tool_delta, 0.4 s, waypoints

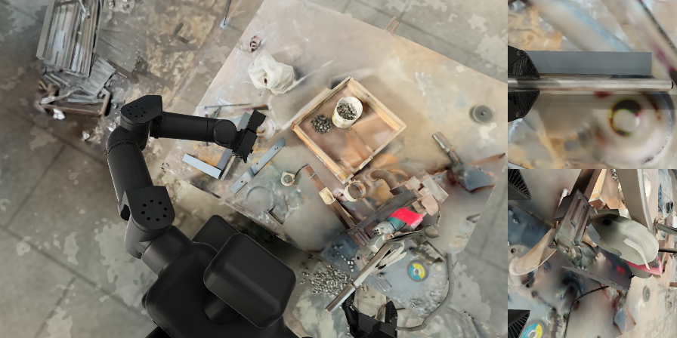R 368 1042 -138, 38 56 73, 89 -1 -46, 108. L -52 1241 367, -11 97 24, 88 21 -43, 15. Camera 1273, 0 98 22, 100 0 0

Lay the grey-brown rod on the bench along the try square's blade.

L498499509500500500485
